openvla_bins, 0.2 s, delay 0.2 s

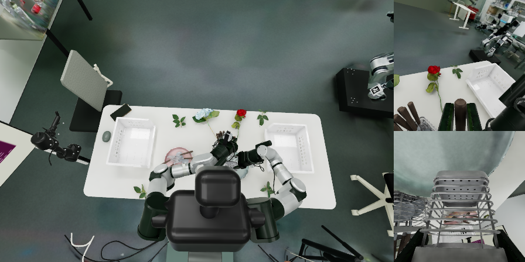R 261 209 1301, -66 34 67, -15 81 -57, 78. L 220 52 1149, 64 -53 55, 77 40 -50, 13. Camera 1434, 0 -35 -94

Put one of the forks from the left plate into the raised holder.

128 128 128 128 128 128 108 128 128 128 128 128 127 0
